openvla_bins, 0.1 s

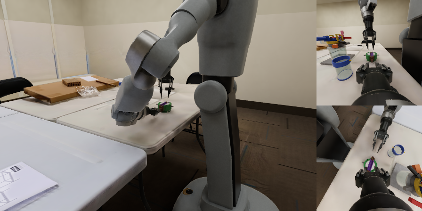R 38 -49 1166, -6 100 1, -100 -6 8, 35. L -9 25 1085, 43 0 90, 89 13 -43, 31. Camera 371, 0 -96 -29

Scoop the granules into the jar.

128 124 130 124 136 137 80 128 128 128 128 128 128 80
